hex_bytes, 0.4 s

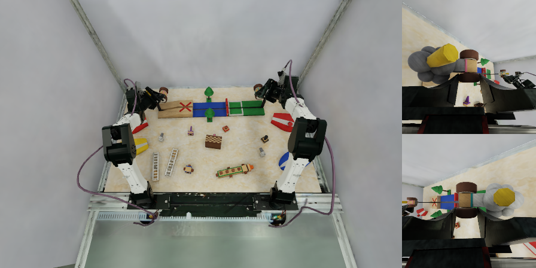R 302 809 701, -36 51 78, 81 58 0, 51. L -255 808 693, 40 30 87, 62 -79 -2, 51. Camera 972, -3 87 49, 100 4 0

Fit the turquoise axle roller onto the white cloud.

7E56847D69137D17C632A78396A7F46EF774831321
